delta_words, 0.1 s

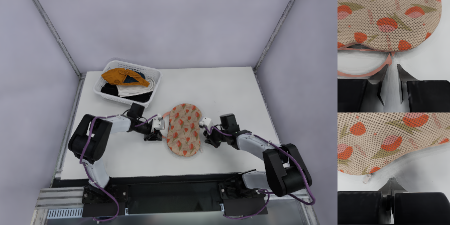R 182 927 410, -61 72 33, 49 1 87, 0. L -51 921 428, 86 51 -7, -7 -3 -100, 15. Camera 953, -1 85 53, 100 1 0

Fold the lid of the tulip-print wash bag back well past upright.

R left 6 up 1 away 3 tipaway 0 L right 7 up 2 tipaway 0 close 15
